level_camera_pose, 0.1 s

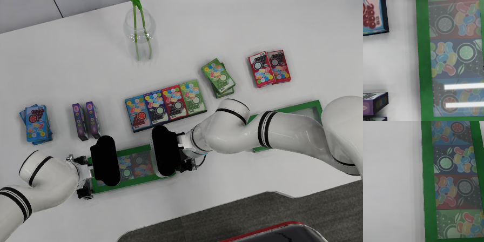R -14 1059 208, -29 96 1, -21 -8 97, 29. L -220 1056 158, 0 99 13, 21 13 -97, 60. Camera 1077, 0 96 27, 100 0 0
R496765302471596501479492597029 L445764289500599513521513403060

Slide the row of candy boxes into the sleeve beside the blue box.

R496765302471596501479493597028 L445764289500599513522513403061
